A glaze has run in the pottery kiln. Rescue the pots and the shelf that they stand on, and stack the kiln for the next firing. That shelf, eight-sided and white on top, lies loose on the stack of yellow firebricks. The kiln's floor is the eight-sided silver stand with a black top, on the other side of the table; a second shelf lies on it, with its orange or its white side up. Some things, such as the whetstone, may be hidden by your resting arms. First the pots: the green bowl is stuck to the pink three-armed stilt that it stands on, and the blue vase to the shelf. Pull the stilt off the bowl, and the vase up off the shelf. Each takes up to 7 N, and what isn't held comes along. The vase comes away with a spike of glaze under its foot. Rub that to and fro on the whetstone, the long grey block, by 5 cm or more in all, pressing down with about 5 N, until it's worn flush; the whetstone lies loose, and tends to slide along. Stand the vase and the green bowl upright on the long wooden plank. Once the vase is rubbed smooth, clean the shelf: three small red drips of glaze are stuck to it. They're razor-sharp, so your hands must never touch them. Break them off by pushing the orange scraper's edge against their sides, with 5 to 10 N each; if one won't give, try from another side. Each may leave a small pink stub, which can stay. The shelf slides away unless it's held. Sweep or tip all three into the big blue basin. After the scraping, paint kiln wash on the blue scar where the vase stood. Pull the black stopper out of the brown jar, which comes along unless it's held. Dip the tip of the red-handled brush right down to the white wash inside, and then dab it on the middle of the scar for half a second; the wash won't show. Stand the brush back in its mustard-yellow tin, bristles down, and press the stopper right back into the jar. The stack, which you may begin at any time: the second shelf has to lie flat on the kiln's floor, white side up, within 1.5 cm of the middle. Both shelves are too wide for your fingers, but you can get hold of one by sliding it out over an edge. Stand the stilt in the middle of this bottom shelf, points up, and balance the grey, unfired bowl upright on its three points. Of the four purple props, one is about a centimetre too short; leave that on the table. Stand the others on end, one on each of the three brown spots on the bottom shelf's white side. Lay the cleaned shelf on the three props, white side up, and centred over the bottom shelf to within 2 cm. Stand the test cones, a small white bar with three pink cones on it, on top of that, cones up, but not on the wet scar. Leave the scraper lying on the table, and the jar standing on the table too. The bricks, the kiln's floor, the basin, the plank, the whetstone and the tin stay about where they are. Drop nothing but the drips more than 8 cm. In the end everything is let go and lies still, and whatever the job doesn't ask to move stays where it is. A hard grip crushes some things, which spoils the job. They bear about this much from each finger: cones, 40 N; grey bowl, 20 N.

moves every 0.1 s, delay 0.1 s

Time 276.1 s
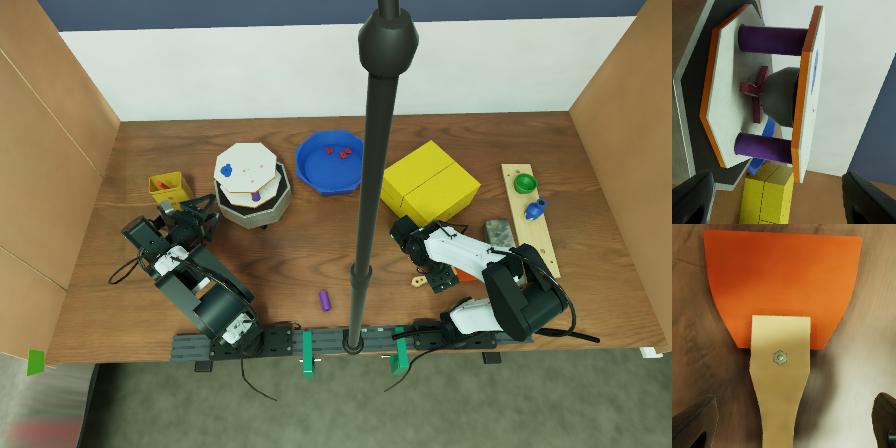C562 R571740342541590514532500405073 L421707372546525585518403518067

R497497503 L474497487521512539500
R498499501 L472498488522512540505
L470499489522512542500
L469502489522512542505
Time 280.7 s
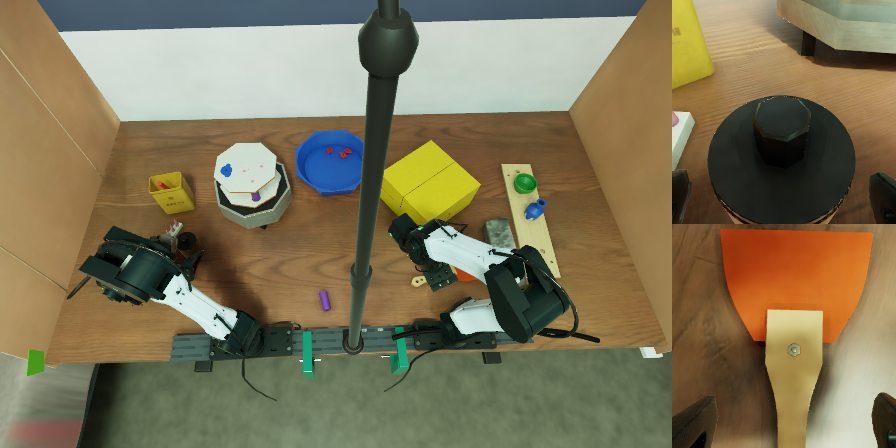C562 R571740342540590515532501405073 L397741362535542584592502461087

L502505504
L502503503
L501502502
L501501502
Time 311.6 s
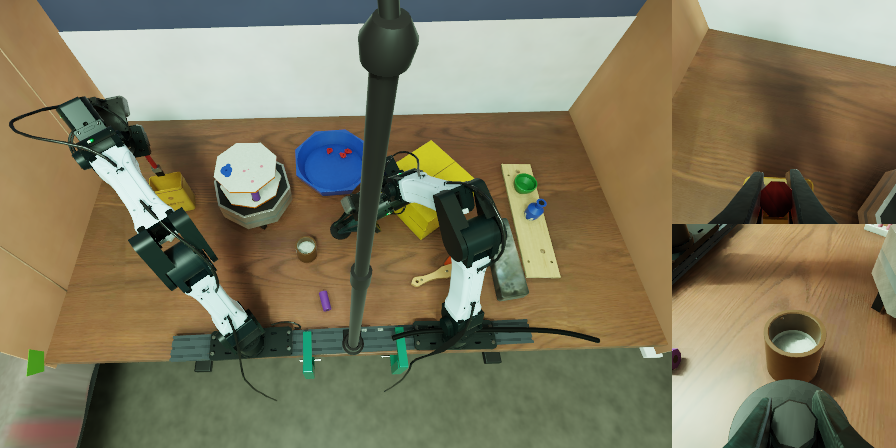C562 R502723365416545470466501594019 L382677402484568572597499523012

L536486471500503501490
L540485469500504502490
L541489468499503501490
L541494469499503500490
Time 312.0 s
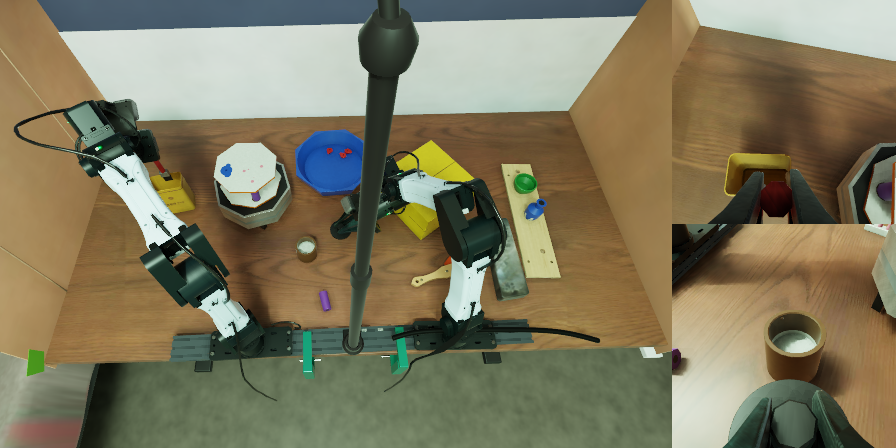C562 R502723365416545470466501594019 L393671394485567573598500520012

L540498470498503500490
L541501469498502499490
L529502477
L529504477
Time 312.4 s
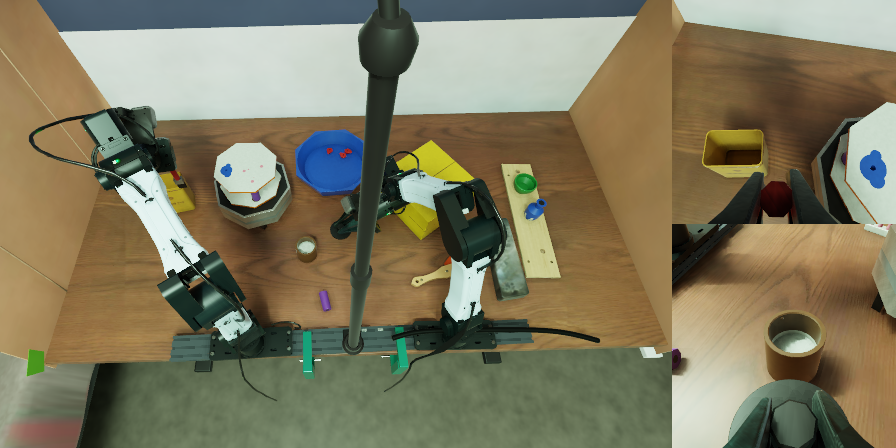C562 R502723365416545470466501594019 L405668387486566574599502517012

L532508476498501499490
L540510472497501498490
L529506478
L528507478
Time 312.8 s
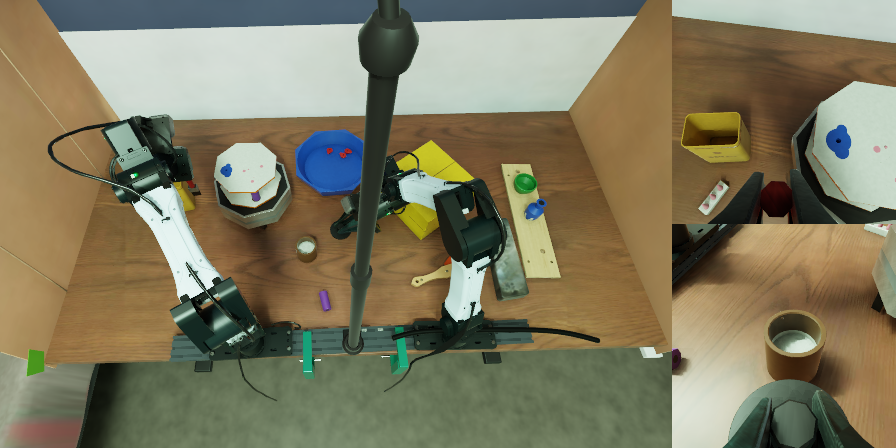C562 R502723365416545470466501594019 L416668381488566574599501514012

L531513478498500498490
L538516474497500498490
L527512479
L526513480498499499490
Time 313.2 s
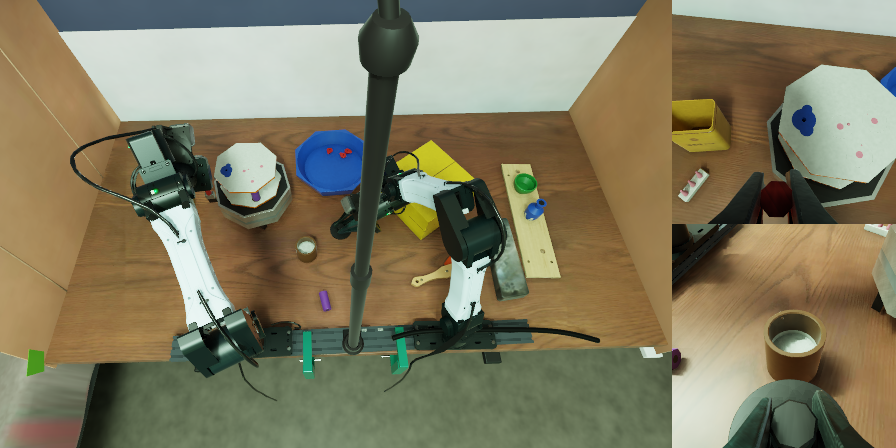C562 R502723365416545470466501594019 L427668375491565575599501511012

L528518480497498499490
L535521477496499498490
L522515481497497499490
L520517482497496499490
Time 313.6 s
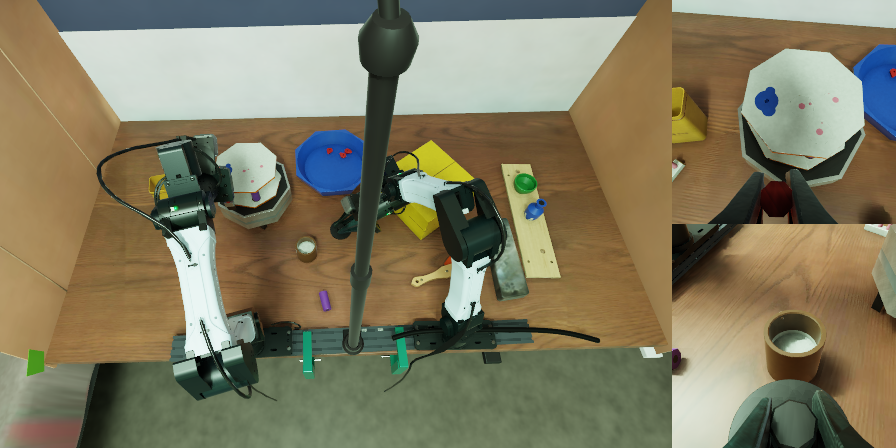C562 R502723365416545470466501594019 L438670371494565576600500508012

L525522483496497499490
L532524480496498499490
L518519484497495500490
L516520486497494500490
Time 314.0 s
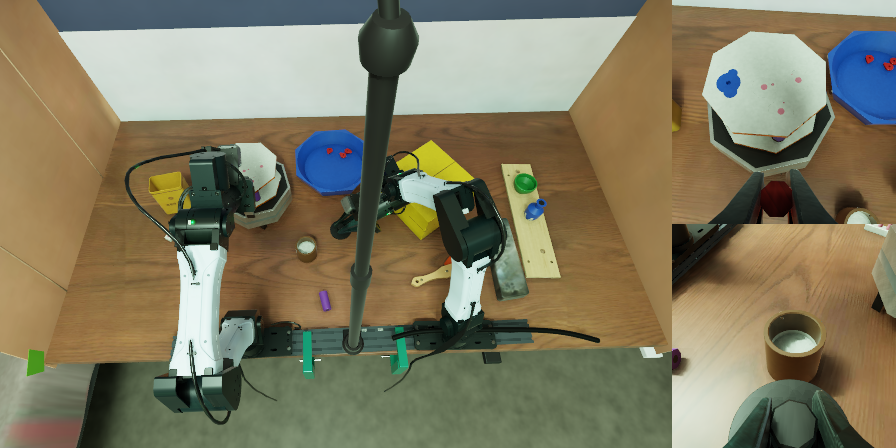C562 R502723365416545470466501594019 L450673367497566575600500504012

L520523487497494500490
L528526485497495500490
L514520488498494501490
L511521492498492502490
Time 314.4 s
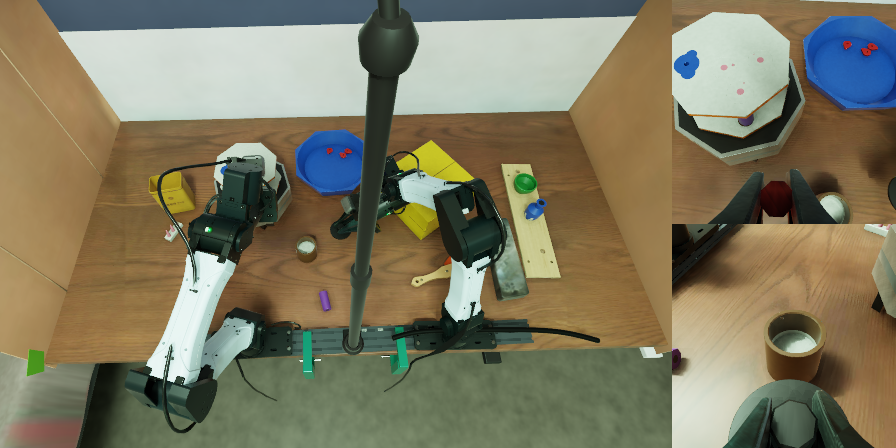C562 R502723365416545470466501594019 L461678364500567574600499502012

L516524493498493503490
L525529493497495503490
L515524496498493503490
L512522499498493502490
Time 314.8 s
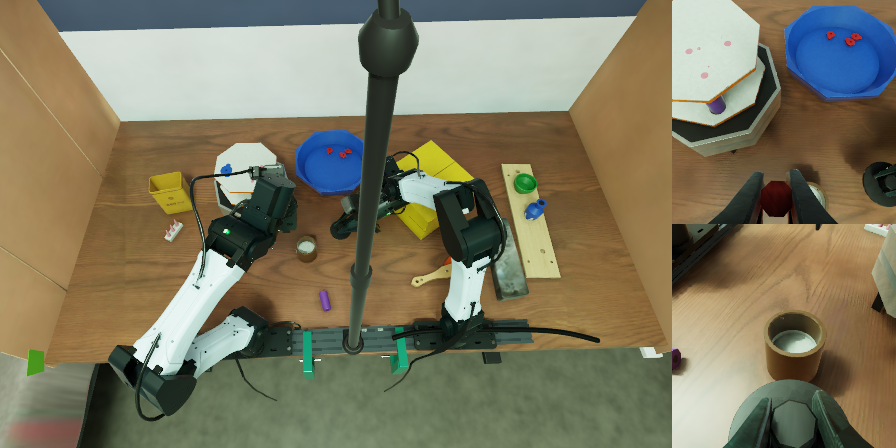C562 R502723365416545470466501594019 L471683362500568573600499501012

L512518499500493502490
L513517498500495502490
L510517499500495502490
L506515499500495502490
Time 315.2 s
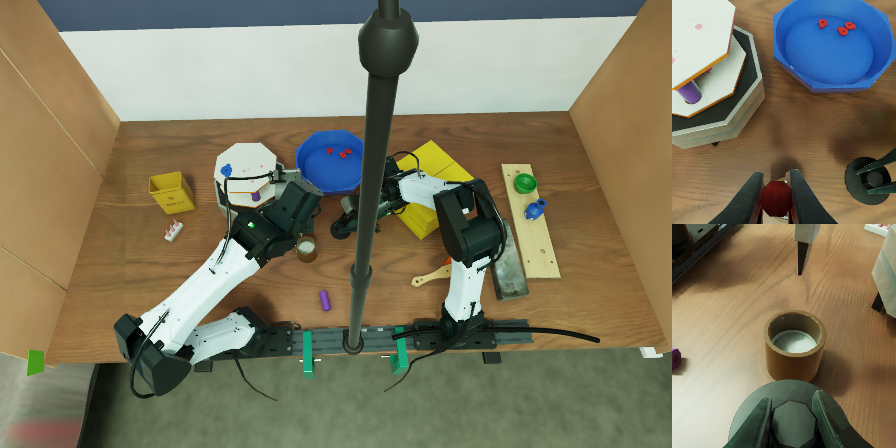C562 R502723365416545470466501594019 L478686362498569573600500503012

L503513499501496502490
L502512498501497502490
L499512498500497503490
L496514498500497503490
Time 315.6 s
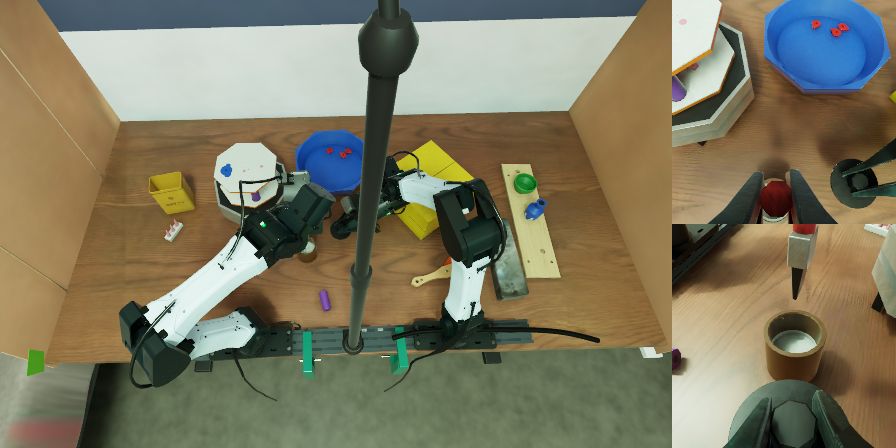C562 R502723365416545470466501594019 L482687362498568573600498504012

L494517499500497503490
L493518499500498503490
L493516498500498503490
L492512497500498503490
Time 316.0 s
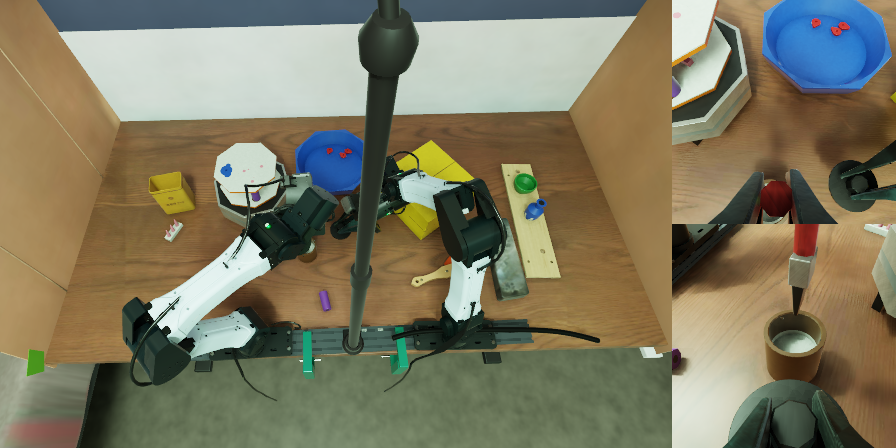C562 R502723365416545470466501594019 L482690363498568574600498505012

L492509497500499503490
L492508497500499503490
L492507497500499503490
L492507497500499503490
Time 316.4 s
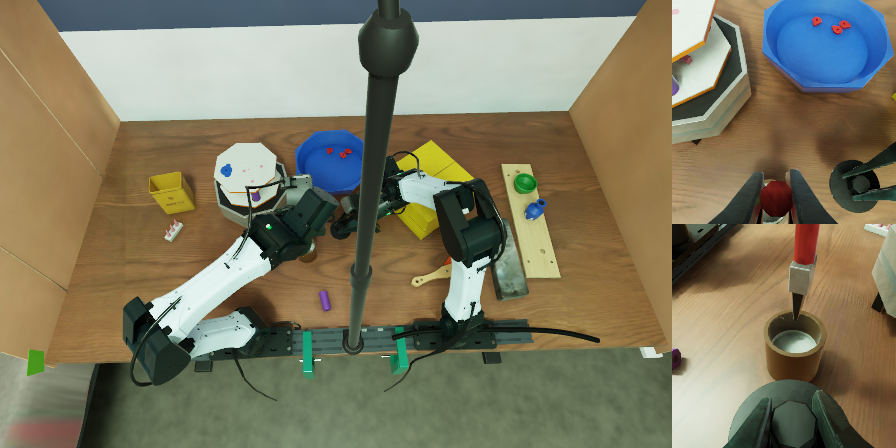C562 R502723365416545470466501594019 L482691362497568574600498505012

L494505498500499503490
L495503499
L497502499
L498501499
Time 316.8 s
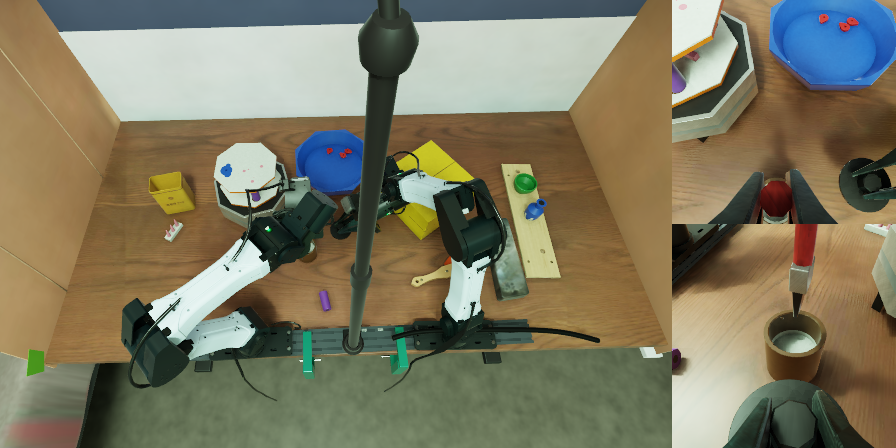C562 R502723365416545470466501594019 L480693362495567574600500506012

hold
hold
hold
L500508499
L500516500
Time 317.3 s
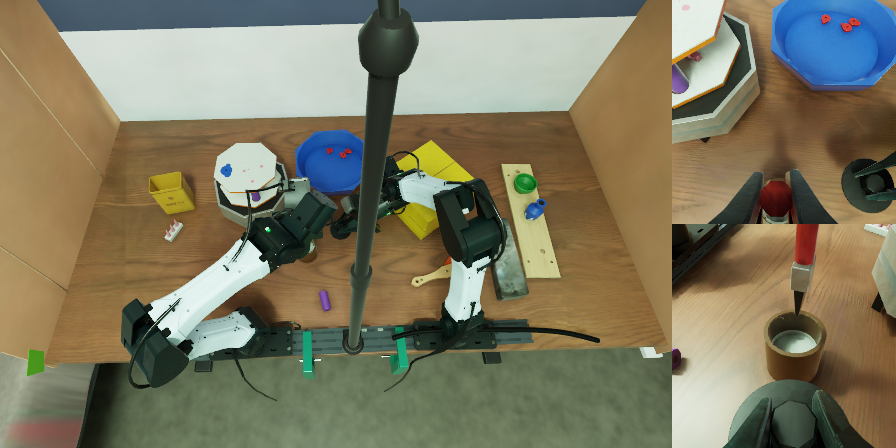C562 R502723365416545470466501594019 L480693362495567574600501506012

L501521500
L502521500
L502520500
L502520500
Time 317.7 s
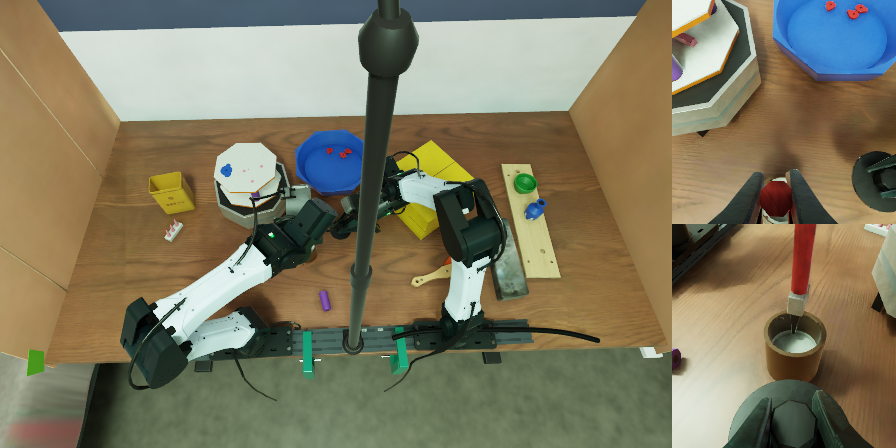C562 R502723365416545470466501594019 L480701362494568573600502506012

L502519500
L502517500
L502512500
L502508500
